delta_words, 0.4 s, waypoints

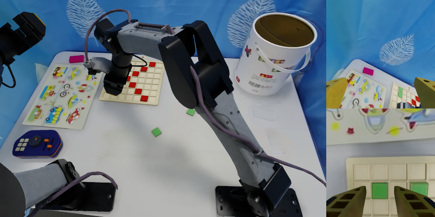R -194 529 446, -39 92 4, 15 1 99, 38. L -378 301 443, -5 29 96, 90 -41 17, 94. Camera 555, -3 84 55, 100 4 0

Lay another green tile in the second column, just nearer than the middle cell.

R left 1 up 52 away 2 tipaway 4 tipleft 4 open 1 L right 0 tipaway 0 open 1
